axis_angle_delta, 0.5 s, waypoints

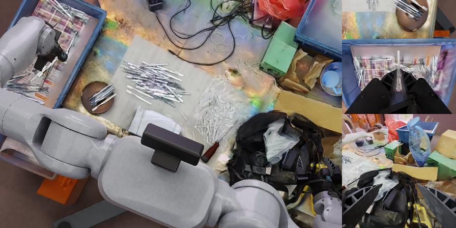R 249 -409 173, 73 30 -61, 39 -92 1, 78. L 247 512 138, 4 5 -100, -100 6 -4, 6. Camera -4 -25 1641, 14 6 -99, 38 -92 0

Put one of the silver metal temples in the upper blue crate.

left position: -0.6 1.6 -8.3; rotation: 0.38 0.68 0.62 1.4; gripper: 0.2
